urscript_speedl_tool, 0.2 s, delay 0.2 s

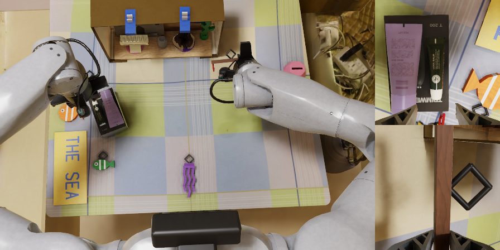R 156 1004 411, 2 78 63, -9 -62 78, 9. L -263 956 280, 0 100 0, -93 1 -37, 26. Camera 1116, 0 98 22, 100 0 0

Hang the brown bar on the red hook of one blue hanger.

speedl(in_tool([0.069, 0.015, -0.032, -0.56, -0.02, 0.09]), a=5) # right
rq_move(255) # right
speedl(in_tool([0.000, 0.000, 0.000, 0.00, 0.00, 0.00]), a=5) # left
rq_move(176) # left
